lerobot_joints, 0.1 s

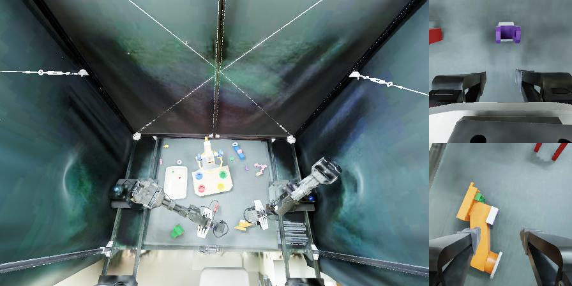R joints 40 -23 57 145 -29 -125, -141 -209 98, -11 55 -83, 98 21 1, 42. L joints -23 28 0 0 62 -8, -170 56 33, 0 0 -100, -97 26 0, 36. Camera -218 19 1240, 44 -2 -90, 1 -100 2
{"right_j1.pos": 39.6, "right_j2.pos": -23.5, "right_j3.pos": 57.2, "right_j4.pos": 144.7, "right_j5.pos": -29.2, "right_j6.pos": -124.7, "right_grip.pos": 68, "left_j1.pos": -22.6, "left_j2.pos": 27.5, "left_j3.pos": 0.2, "left_j4.pos": -0.3, "left_j5.pos": 61.9, "left_j6.pos": -8.5, "left_grip.pos": 59}

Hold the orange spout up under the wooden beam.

{"right_j1.pos": 41.0, "right_j2.pos": -23.6, "right_j3.pos": 59.2, "right_j4.pos": 144.8, "right_j5.pos": -29.3, "right_j6.pos": -124.2, "right_grip.pos": 69, "left_j1.pos": -22.6, "left_j2.pos": 27.5, "left_j3.pos": 0.3, "left_j4.pos": -0.3, "left_j5.pos": 61.9, "left_j6.pos": -8.5, "left_grip.pos": 60}
